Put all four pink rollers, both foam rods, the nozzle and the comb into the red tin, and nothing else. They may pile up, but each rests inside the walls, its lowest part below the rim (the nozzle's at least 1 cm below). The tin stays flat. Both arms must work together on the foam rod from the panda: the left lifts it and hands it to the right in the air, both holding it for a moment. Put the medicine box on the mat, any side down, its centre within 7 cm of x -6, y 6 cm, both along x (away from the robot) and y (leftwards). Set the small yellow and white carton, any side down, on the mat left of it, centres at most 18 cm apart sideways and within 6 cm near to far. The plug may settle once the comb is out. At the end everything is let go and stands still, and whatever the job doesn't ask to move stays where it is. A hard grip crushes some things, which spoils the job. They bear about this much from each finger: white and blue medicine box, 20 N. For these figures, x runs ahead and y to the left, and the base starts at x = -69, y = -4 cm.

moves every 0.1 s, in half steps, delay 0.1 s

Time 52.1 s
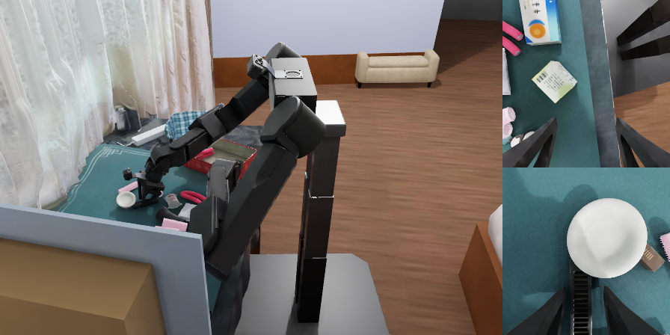C534 R406758567458588480457499590038e469708639 L486734531507596525595501470060e475686440

R504502498
hold
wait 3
R500498500500500500462
R500500500500500500462
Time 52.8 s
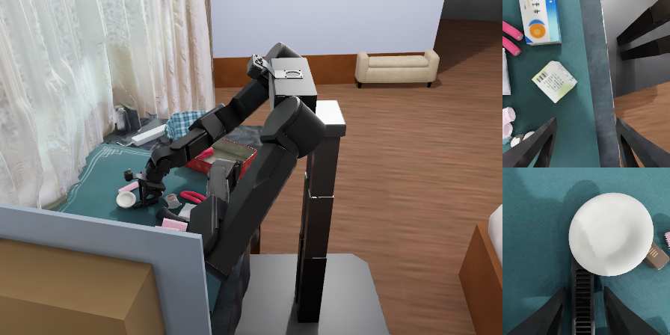C534 R406758567458588480457500590026e469708639 L486734531507596525595501470060e475686440

R500498500500500500475
R500498500500500500481
R500500500500500500481
R498500500500500500481
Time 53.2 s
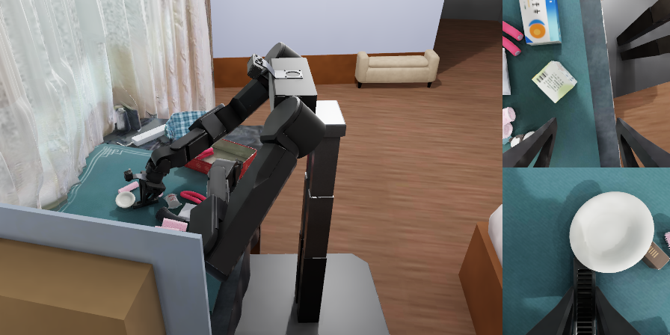C534 R406758567458588480457500590020e469708639 L486734531507596525595501470060e475686440

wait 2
R508496492
R516494486
R524498480
R528498474
R520480480
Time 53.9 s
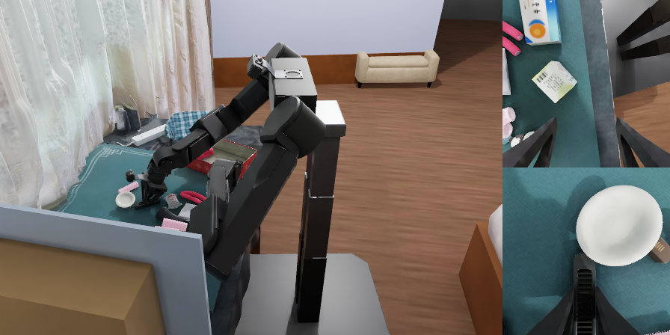C534 R409758565458589481458499591020e470709638 L486734531507596525595501470060e475686440

R510462488
R500424496
R494396504
R500376532498492510490
